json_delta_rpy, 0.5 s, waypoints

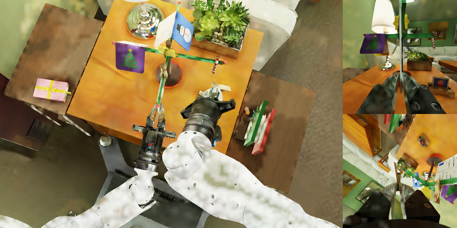R 540 -50 367, 82 3 -57, -38 77 -52, 8. L 486 96 114, 98 21 6, 21 -98 0, 3. Camera 224 -60 1336, 20 9 -98, 39 -92 0

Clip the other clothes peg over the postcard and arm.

{"right": {"position": {"x": -15.3, "y": 61.7, "z": 12.0}, "rotation": {"roll": 11.9, "pitch": 5.0, "yaw": -4.8}, "grip": 0.00}, "left": {"rotation": {"roll": 0.1, "pitch": 0.1, "yaw": 0.0}, "grip": 0.00}}
